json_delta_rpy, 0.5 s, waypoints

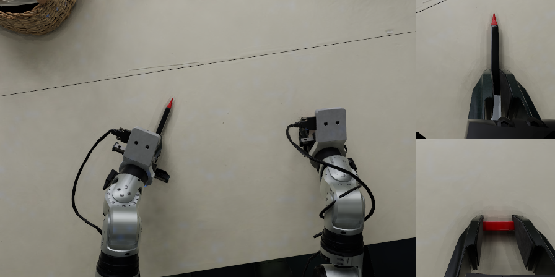R 406 -183 11, 69 -2 -72, -3 -100 0, 34. L 409 125 12, 61 -34 -72, -48 -88 1, 9. Camera 355 29 853, 5 -1 -100, -12 -99 0

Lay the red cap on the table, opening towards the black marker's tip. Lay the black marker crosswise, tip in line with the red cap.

{"right": {"position": {"x": -4.7, "y": 4.5, "z": 11.1}, "grip": 0.00}, "left": {"position": {"x": -5.4, "y": -3.0, "z": 10.5}, "rotation": {"roll": 0.1, "pitch": 0.1, "yaw": -7.2}, "grip": 0.00}}
